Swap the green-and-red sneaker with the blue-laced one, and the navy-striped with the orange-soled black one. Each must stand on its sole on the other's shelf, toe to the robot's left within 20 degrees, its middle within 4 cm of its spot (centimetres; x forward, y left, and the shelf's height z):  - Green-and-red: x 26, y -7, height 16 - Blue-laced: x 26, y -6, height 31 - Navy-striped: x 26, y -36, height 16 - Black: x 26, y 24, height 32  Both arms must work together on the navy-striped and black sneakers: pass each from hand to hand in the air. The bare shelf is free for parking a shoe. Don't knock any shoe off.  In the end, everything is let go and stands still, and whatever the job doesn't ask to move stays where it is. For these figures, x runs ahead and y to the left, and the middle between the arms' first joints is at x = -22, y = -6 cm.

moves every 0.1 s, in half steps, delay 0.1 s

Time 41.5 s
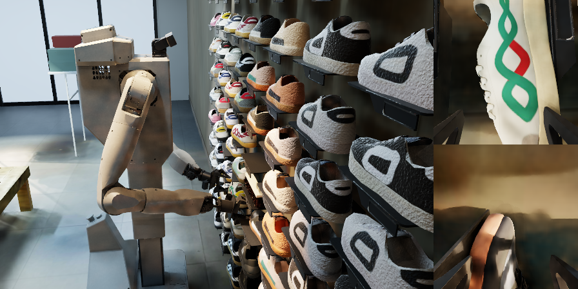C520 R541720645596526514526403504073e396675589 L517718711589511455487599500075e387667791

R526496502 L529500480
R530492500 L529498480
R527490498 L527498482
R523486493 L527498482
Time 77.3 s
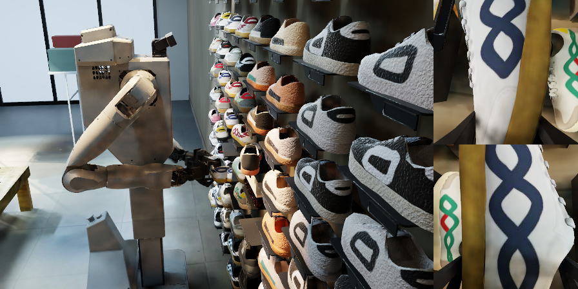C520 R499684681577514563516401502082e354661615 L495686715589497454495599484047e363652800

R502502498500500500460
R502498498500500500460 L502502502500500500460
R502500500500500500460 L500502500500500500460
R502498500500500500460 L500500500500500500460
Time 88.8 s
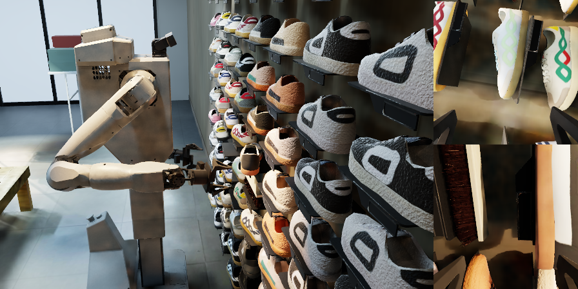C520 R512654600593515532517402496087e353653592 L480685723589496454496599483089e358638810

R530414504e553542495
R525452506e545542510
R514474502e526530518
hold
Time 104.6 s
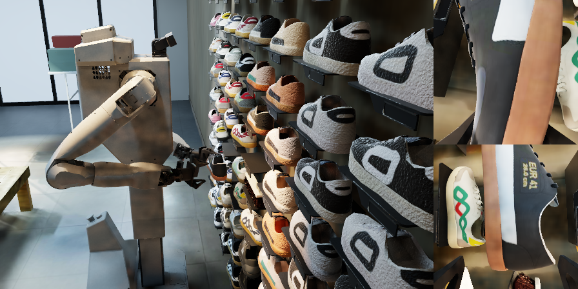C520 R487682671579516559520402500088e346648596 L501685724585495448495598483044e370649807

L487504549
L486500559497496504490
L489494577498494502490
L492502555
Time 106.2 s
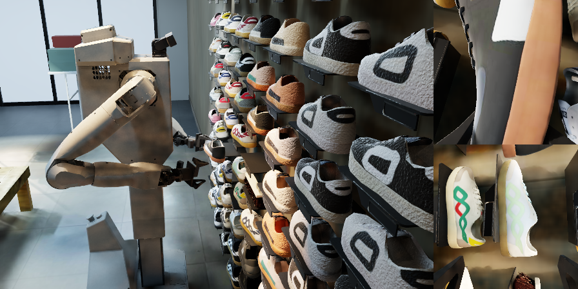C520 R487682671579516559520402500088e346648596 L494682770590498456494598482044e369616828

L498504554502494502490
L499498563498494502490
L500500559498492502490
L505508547501482504490
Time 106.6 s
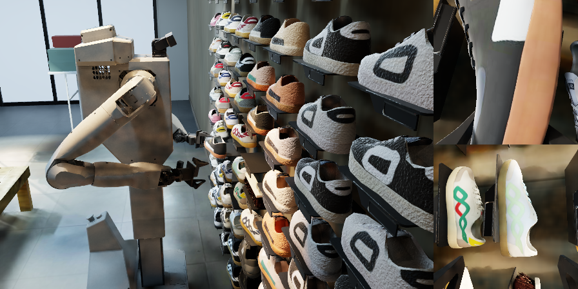C520 R487682671579516559520402500088e346648596 L495682781592498460494598482044e371609832

L510506542502470502490
L524500542498460500490e445558460
L531502535498460500490e443580447
L541500524496464497490e457586447
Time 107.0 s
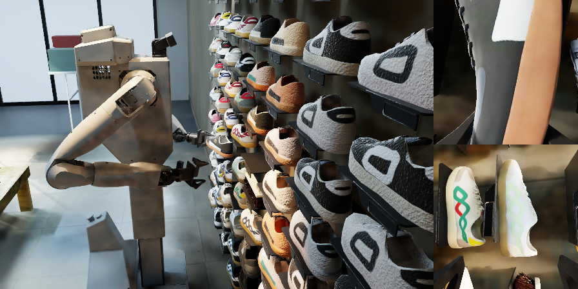C520 R487682671579516559520402500088e346648596 L497683789597502477495598483044e368611829

L544494518497470495490e478576456
L541492510499480496490
L527490508501490496490
L513500506
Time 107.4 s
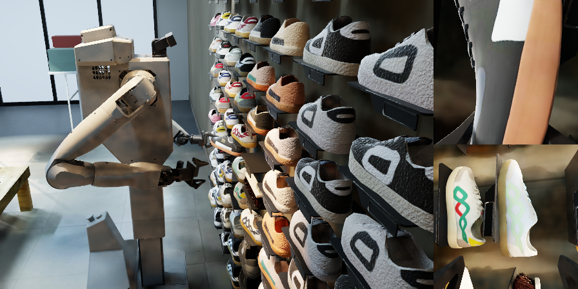C520 R487682671579516559520402500088e346648596 L503684791600501495498598482044e363624822

L505510505
L503516505
L503514505
L505514505
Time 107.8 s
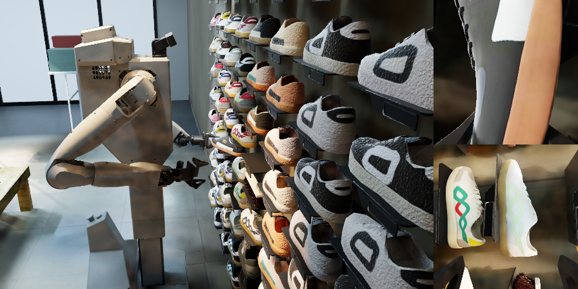C520 R487682671579516559520402500088e346648596 L504686792600500496499598481044e363626821

L503516507
L501516506
L501512504
L501512506
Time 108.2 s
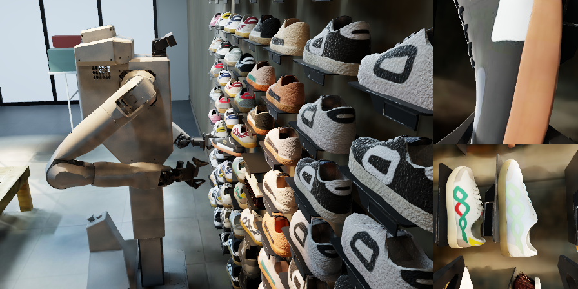C520 R487682671579516559520402500088e346648596 L504686792600498496501598481044e363628820

L501512506
L499512506
L499512506
L499510504
L500508502
L500506502
L500506502
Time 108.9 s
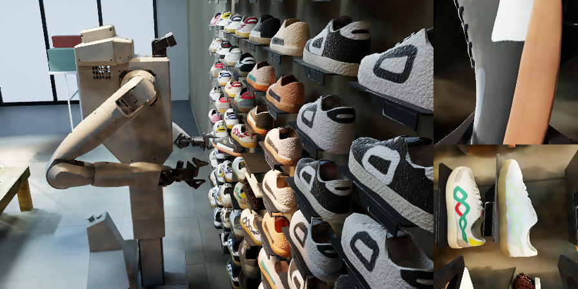C520 R487682671579516559520402500088e346648596 L505686792600498495501598481044e363628820

L500504500
L500504500
hold
L500502500500500502522
L500502500500500502522
L498504500500500502520
L498494502
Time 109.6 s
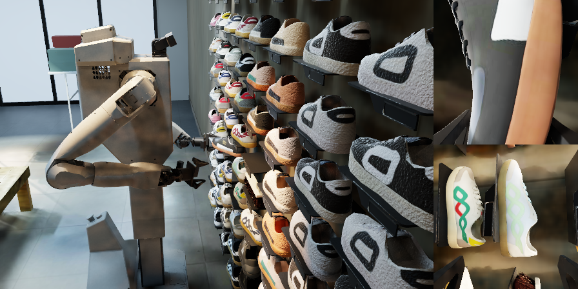C520 R487682671579516559520402500088e346648596 L505687792600500495499598481063e363628820

hold
hold
hold
L484498482502498502500
L467498465505496505500
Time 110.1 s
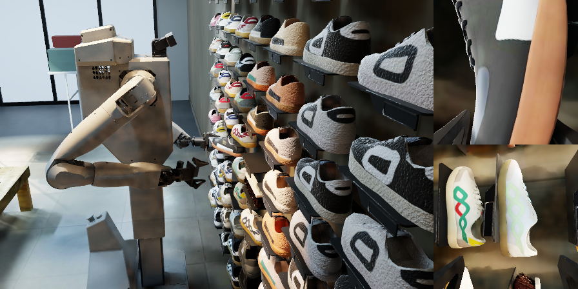C520 R487682671579516559520402500088e346648596 L505687792600499496500598482064e363628820

L455498449507498509500
L451502447507498509500
L453502449509498509500
L454500451509498509500
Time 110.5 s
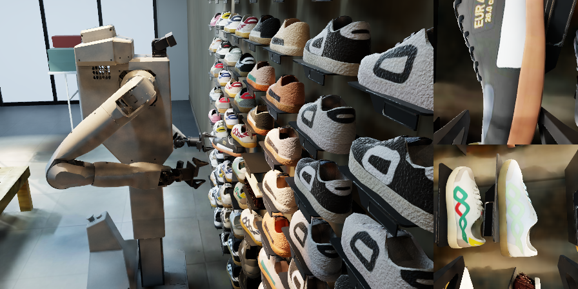C520 R487682671579516559520402500088e346648596 L498686785600503501497599486064e360625820

L480486457505500509500
L505474464505500507500e523480523
L522462471505500505508e536484527
L532454472506500503508
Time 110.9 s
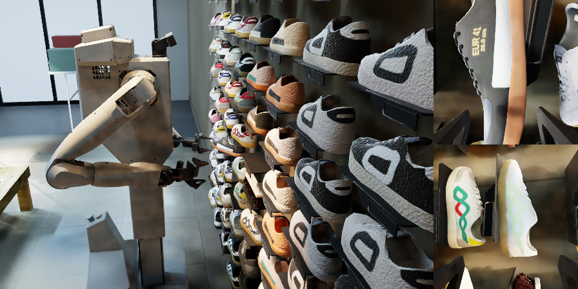C520 R487682671579516559520402500088e346648596 L493685776599510502490599490066e359623821

L535466495504500501505
L532484515e530492516
L530500529e530488518
L534500533
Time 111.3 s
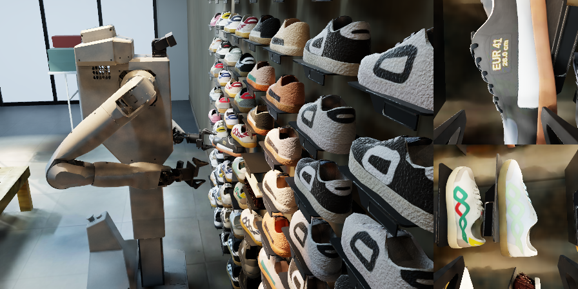C520 R487682671579516559520402500088e346648596 L499679775599511503490599491071e364621824

L534500533
L533500537
L533498535
L533498535e525494512
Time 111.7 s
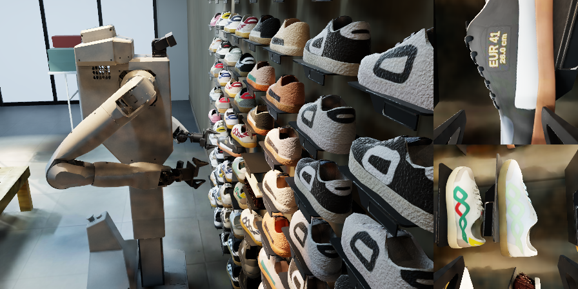C520 R487682671579516559520402500088e346648596 L504680780599511502489599491071e368621826

L523496523e521494511
L514494512
L475492505
L449488501
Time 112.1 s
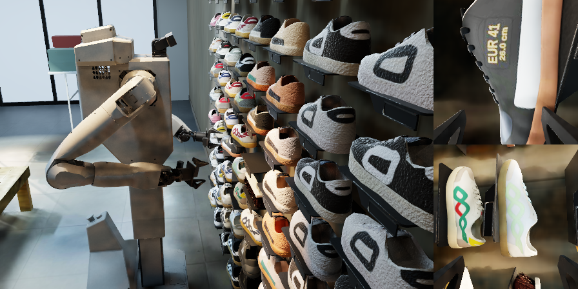C520 R487682671579516559520402500088e346648596 L507680784599511503489599491071e370619827

L434488499e496428528
L445504490e503442523
L449506491e505448521
L458502494
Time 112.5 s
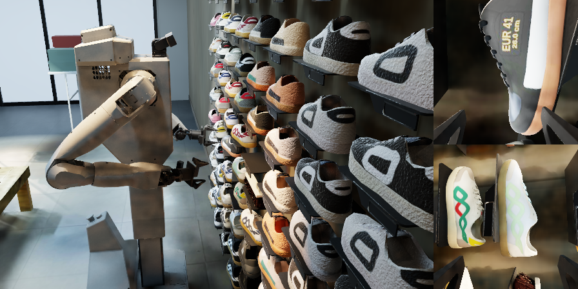C520 R487682671579516559520402500088e346648596 L500677785599510503491599492071e369611830

L466498497
L470500496
L475504494
L479504495e583438540
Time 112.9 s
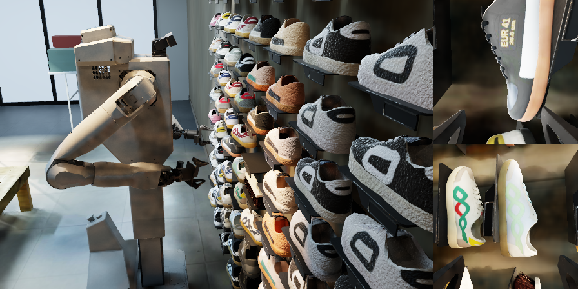C520 R487682671579516559520402500088e346648596 L494676785599510504491599492071e371604833

L487500494e613426546
L489494492e600436536
L491490495e577448525
L497490495
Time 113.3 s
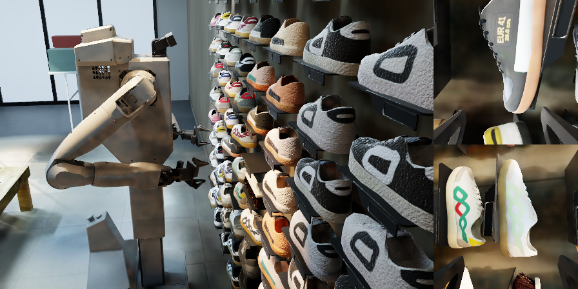C520 R487682671579516559520402500088e346648596 L489677785599512503489599491071e383595838

L508484501e518488505
L502492498
L492504497
L492506497
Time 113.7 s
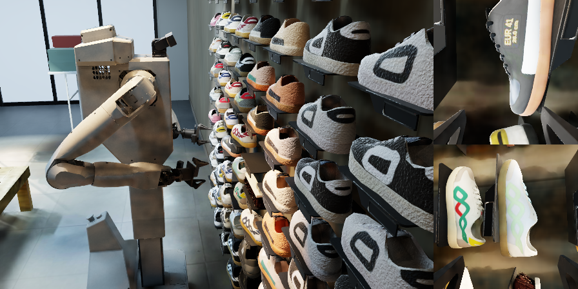C520 R487682671579516559520402500088e346648596 L491675785600509503491599492071e388592840

L496502497
hold
hold
hold
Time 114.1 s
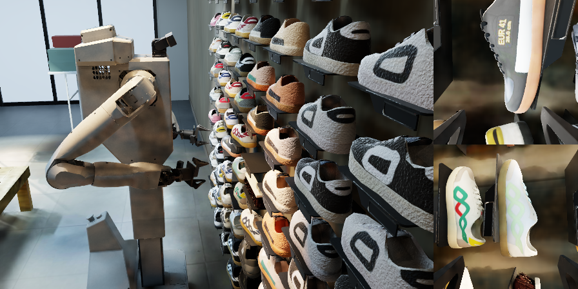C520 R487682671579516559520402500088e346648596 L489676784599511503489599492071e388592840

hold
hold
hold
hold
hold
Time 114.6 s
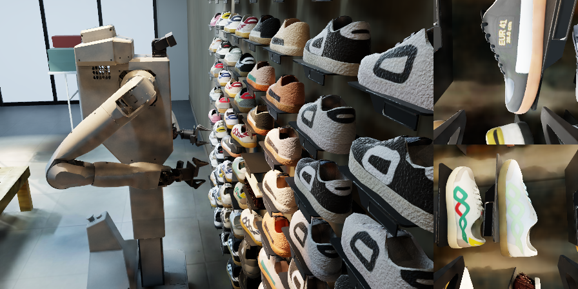C520 R487682671579516559520402500089e346648596 L489676784599511503489599492071e388591840

hold
hold
hold
hold
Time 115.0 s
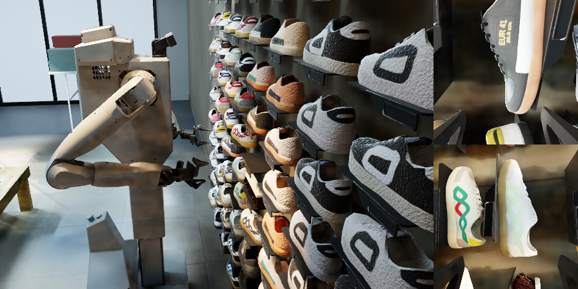C520 R487682671579516559520402500089e346648596 L489676784599511503489599492071e388591840

hold
hold
hold
hold
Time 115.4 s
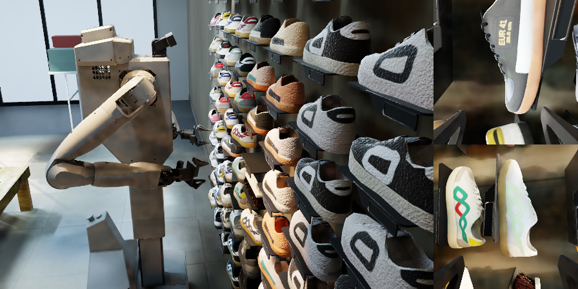C520 R487682671579516559520402500089e346648596 L489676784599511503489599492071e388591840

done
